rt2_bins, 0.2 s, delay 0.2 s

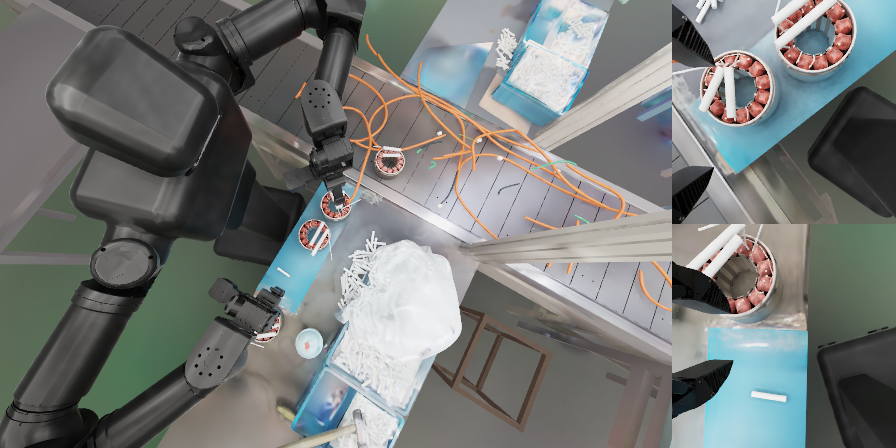R 206 -310 81, -1 -7 -100, 28 96 -7, 50. L 307 85 112, 0 0 -100, -55 84 0, 94. Camera 371 -159 825, -4 18 -98, 98 21 0

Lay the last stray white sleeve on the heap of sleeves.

0 125 154 126 136 128 136 120 128 128 128 128 128 128 0
